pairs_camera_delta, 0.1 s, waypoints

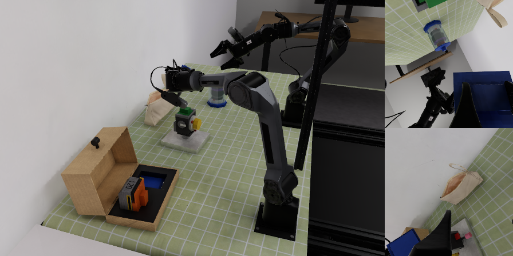R 108 -276 1405, -84 38 39, 53 41 74, 81. L -19 -173 1238, 11 -10 99, -85 -52 5, 40. Camera 745, 0 -86 -52

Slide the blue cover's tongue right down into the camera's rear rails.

R: position x=-33 y=+28 z=-28 rotation rx=+1.4 ry=-10.6 rz=+3.2 grip=+1 | L: position x=+2 y=+5 z=+3 rotation rx=-0.4 ry=+1.3 rz=-0.5 grip=-40
